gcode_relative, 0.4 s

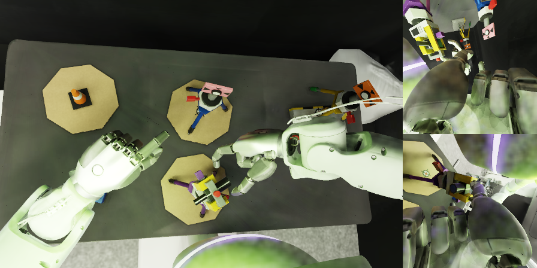R 305 -20 248, -60 36 -71, -80 -25 55, 68, tips -59 -50 202, -58 -131 201, -29 -73 101, -9 -77 96, 11 -85 87. L 393 136 303, 45 -74 -50, 55 -21 81, 30, tips -45 77 196, -45 115 195, -23 80 98, -2 81 92, 15 86 84. Camera 324 163 857, 14 -20 -97, -11 -98 19

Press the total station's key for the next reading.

T1 G91 G1 X1.8 Y5.6 Z17.3 A-0.3 B-2.1 C0.6 S69.6
T2 G91 G1 X0.0 Y0.0 Z0.0 A0.0 B0.0 C0.0 S31.8
